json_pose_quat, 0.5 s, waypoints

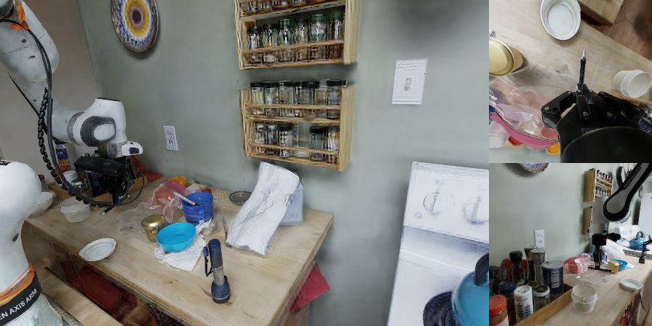R 381 227 87, -9 14 -99, -32 93 16, 10. Camera -68 -632 508, 77 54 -35, 55 -83 -8
{"arm": {"position": [0.381, 0.227, 0.087], "rotation": [0.033, 0.166, -0.983, -0.075], "gripper": 0.010}}

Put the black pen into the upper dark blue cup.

{"arm": {"position": [0.469, 0.109, 0.145], "rotation": [-0.059, 0.447, -0.874, -0.184], "gripper": 0.000}}
